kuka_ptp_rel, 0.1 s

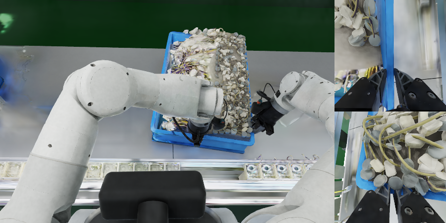R joints 15 -41 -60 -58 58 -12 71, 410 -366 71, -18 39 -90, 97 -7 -22, 0. L joints -18 -105 41 -72 -83 43 -31, 379 -144 91, 3 -8 -100, -99 16 -4, 15. Camera -5 -6 850, 55 -3 -84, -1 -100 3

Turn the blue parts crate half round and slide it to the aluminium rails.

R: PTP_REL {A1 0.38, A2 0.17, A3 0.17, A4 -1.36, A5 0.06, A6 1.39, A7 -0.69}
L: PTP_REL {A1 -0.31, A2 0.64, A3 0.08, A4 -0.86, A5 0.24, A6 -0.38, A7 0.05}
L: GRIP(13.4)
